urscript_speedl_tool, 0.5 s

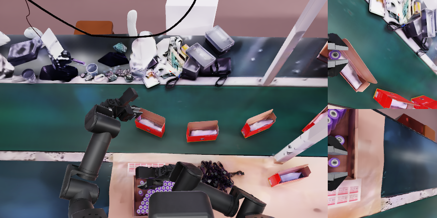R -117 1225 241, -65 76 -4, -7 -1 100, 32. L -137 1135 549, 56 77 31, 49 0 -87, 17. Camera 1304, -1 90 45, 100 1 0

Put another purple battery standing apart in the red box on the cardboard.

speedl(in_tool([-0.001, -0.001, 0.001, 0.01, -0.01, 0.00]), a=5) # right
rq_move(247) # right
speedl(in_tool([-0.017, 0.000, 0.021, 0.00, 0.00, 0.00]), a=5) # left
rq_move(248) # left
